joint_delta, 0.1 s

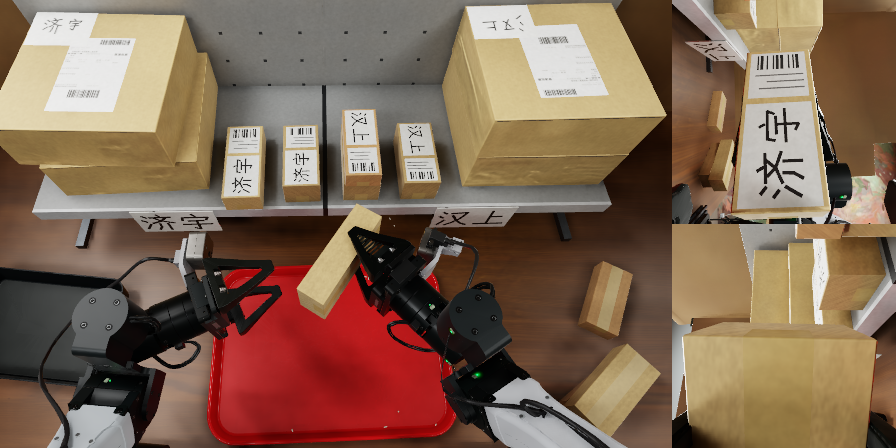R joints 29 69 18 51 -13 89, 296 -31 244, 72 69 -1, -1 0 -100, 62. L joints -2 56 14 41 61 -89, 239 85 250, 43 -90 0, -1 0 100, 93. Camera 51 0 784, 46 -1 -89, 1 -100 1

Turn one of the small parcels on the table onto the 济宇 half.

R500500500500500500460 L325525496532286483501
